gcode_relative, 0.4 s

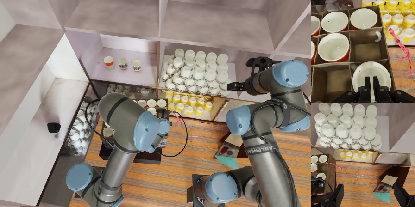R 376 -370 408, 46 -1 -89, 0 -100 1, 88. L 413 -41 -68, 49 0 -87, -1 -100 -1, 8. Camera -102 -25 1056, 51 3 -86, 7 -100 1

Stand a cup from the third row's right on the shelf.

T2 G91 G1 X7.0 Y0.1 Z-12.0 A0.0 B0.0 C0.0 S12.8
